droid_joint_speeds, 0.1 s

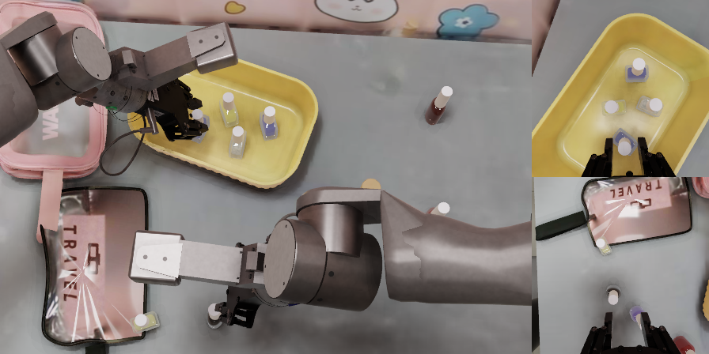R joints 97 19 -106 -114 98 54 -8, 262 86 137, 0 36 -93, 100 -3 -1, 33. L joints -90 46 115 -83 -58 28 -35, 503 163 63, 17 -44 -88, -94 -35 0, 29. Camera 147 30 966, 30 3 -95, 10 -99 0

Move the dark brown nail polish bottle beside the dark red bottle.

[0.01, -0.19, -0.06, 0.03, 0.14, -0.04, -0.13, 0.51, 0.00, 0.01, -0.01, -0.02, -0.01, 0.01, 0.01, 0.57]
